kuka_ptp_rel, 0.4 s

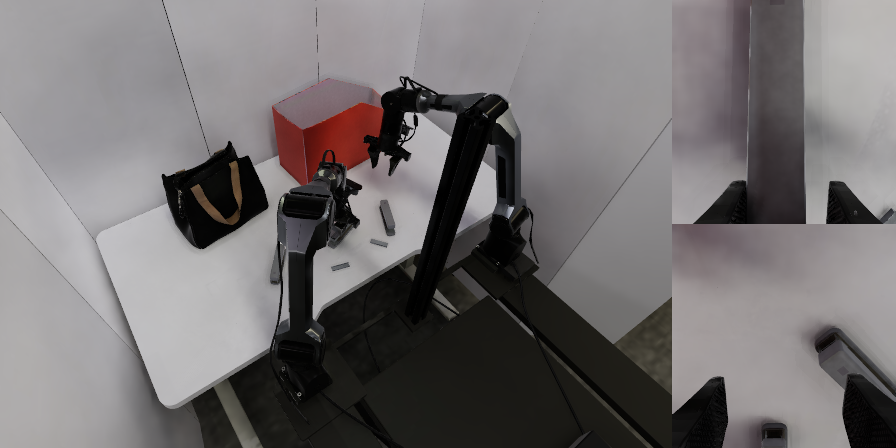R joints 10 112 -85 8 69 78, 366 -190 119, -5 14 -99, -93 -37 -1, 51. L joints -45 114 -78 0 54 24, 283 31 68, 1 -6 -100, -93 -37 1, 33. Camera -331 437 992, 53 -35 -78, -55 -84 0

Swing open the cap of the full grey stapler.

R: GRIP(49.7)
L: PTP_REL {A1 6.73, A2 -6.54, A3 21.86, A4 -25.01, A5 -26.19, A6 28.78}
L: GRIP(31.7)
